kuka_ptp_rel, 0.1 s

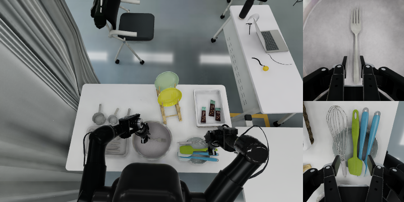R joints 107 -39 -67 94 -126 4 27, 289 -341 158, 0 0 -100, -100 -4 0, 60. L joints -81 2 27 -55 -62 17 30, 357 29 72, -1 -31 -95, -100 7 -1, 25. Camera 75 -9 1268, 41 2 -91, 4 -100 -1

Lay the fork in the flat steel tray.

R: GRIP(59.9)
L: PTP_REL {A1 1.62, A2 -1.55, A3 0.37, A4 2.91, A5 0.41, A6 -1.02, A7 0.35}
L: GRIP(24.2)
